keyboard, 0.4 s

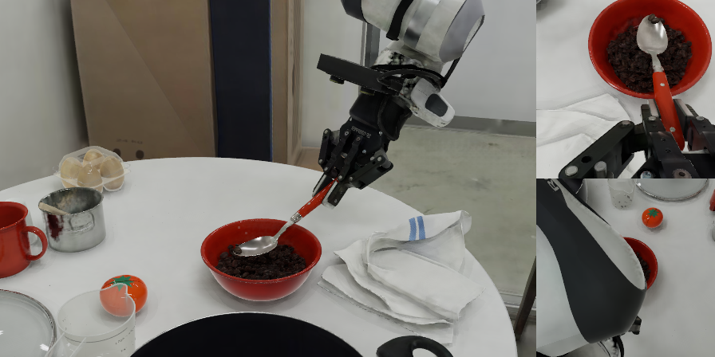R 82 380 758, -54 77 -33, -53 -1 85, 16. Camera 485, 0 42 91, 100 0 0

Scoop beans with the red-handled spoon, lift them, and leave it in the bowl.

> a1 f10 s1 l1 x16
